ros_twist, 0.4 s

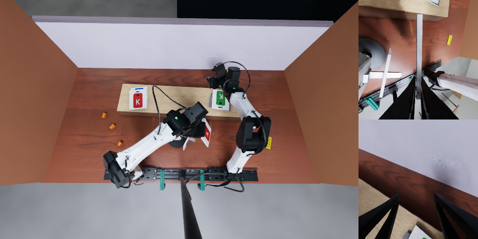R 571 -178 175, 78 36 -51, 45 -89 6, 69. L 191 -79 237, 1 -50 -87, -14 -86 50, 7. Camera 23 32 896, 34 -1 -94, 1 -100 1

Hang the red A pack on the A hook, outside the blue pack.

right_twist: {linear: {x: 0.014, y: -0.061, z: -0.050}, angular: {x: 0.04, y: 0.52, z: -0.45}}
right_gripper: {position: 0.070}
left_twist: {linear: {x: -0.111, y: -0.014, z: -0.033}, angular: {x: 0.40, y: -0.34, z: -0.36}}
left_gripper: {position: 0.000}
